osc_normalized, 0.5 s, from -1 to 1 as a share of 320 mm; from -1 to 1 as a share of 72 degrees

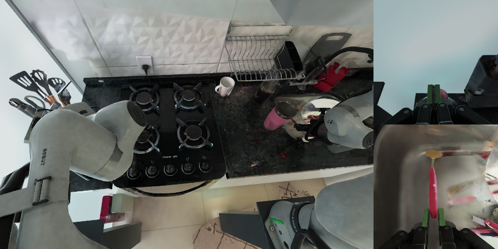R 442 -714 107, 60 1 -80, -1 -100 -2, 11. L 270 377 409, -4 87 -49, 100 5 0, 0. Camera 72 1 901, 47 -9 -88, -10 -99 5

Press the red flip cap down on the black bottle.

[0.017, 0.003, -0.056, 0.003, 0.024, 0.006, 1.00, 0.000, 0.000, 0.000, 0.000, 0.000, 0.000, 1.00]
